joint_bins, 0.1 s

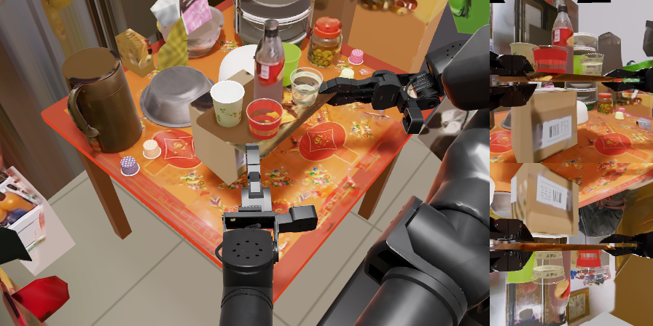R joints -52 -91 96 -140 31 14 -27, 394 -130 233, 73 68 -1, 2 0 100, 11. L joints -10 93 -41 -136 -25 3 23, 406 125 233, 68 -74 -1, -1 0 -100, 11. Camera 37 586 921, 40 -48 -78, -76 -65 0

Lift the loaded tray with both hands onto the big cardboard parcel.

126 132 126 132 126 127 129 0 125 122 130 135 127 122 124 0
